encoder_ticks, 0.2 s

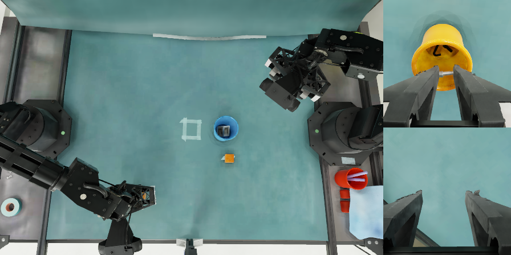R joints -27 -19 39 0 71 -77, 107 -256 155, -2 -1 -100, 65 76 -2, 40. L joints -32 9 23 0 59 52, -187 161 80, 1 2 -100, -11 99 2, 13. Camera -146 3 788, 21 -1 -98, 1 -100 1
1742,1830,2494,2053,2854,1175,40,1689,2151,2309,2051,2717,2637,13

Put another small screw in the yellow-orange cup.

1742,1830,2494,2053,2854,1175,40,1692,2180,2325,2052,2677,2640,0
